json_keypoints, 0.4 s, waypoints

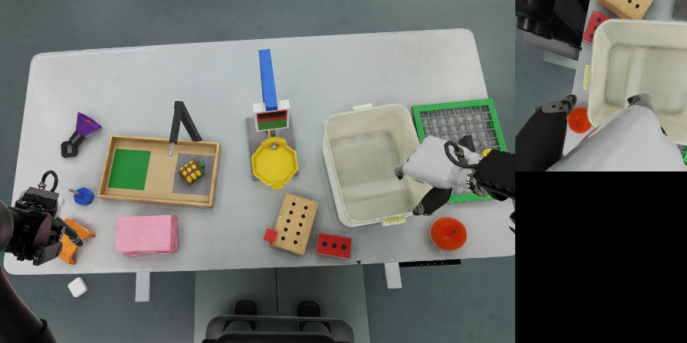R 341 -262 132, -18 9 -98, 95 28 -15, 60, tips 42 84 228, 50 164 224, 11 109 168, -6 123 161, -22 138 155. L 281 468 31, -37 21 -91, 76 63 -17, 88, tips -64 65 230, -72 176 217, -16 105 170, 1 120 164, 17 134 159. Camera 160 -10 869, 29 5 -96, 1 -100 -5
{"right": {"points": [363.4, -272.8, 249.3, 303.2, -273.4, 138.0, 379.3, -250.9, 125.7], "thumb": [41.7, 84.5, 228.2], "index": [50.0, 163.7, 223.7], "middle": [10.8, 109.2, 167.9], "ring": [-5.8, 123.4, 161.1], "little": [-22.4, 137.7, 155.4]}, "left": {"points": [325.1, 443.1, 139.9, 321.4, 501.7, 22.2, 239.7, 434.2, 40.2], "thumb": [-63.8, 64.7, 229.5], "index": [-72.1, 176.0, 216.6], "middle": [-15.7, 105.2, 169.9], "ring": [0.8, 120.2, 164.3], "little": [17.5, 134.2, 158.6]}}

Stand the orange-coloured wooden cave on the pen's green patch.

{"right": {"points": [363.2, -272.9, 249.3, 303.2, -273.5, 138.0, 379.0, -251.0, 125.8], "thumb": [41.6, 84.4, 228.2], "index": [49.9, 163.6, 223.8]}, "left": {"points": [309.9, 451.8, 145.4, 329.9, 499.8, 23.1, 226.1, 456.6, 42.4], "thumb": [-64.8, 63.5, 229.2], "index": [-73.1, 176.7, 215.6]}}
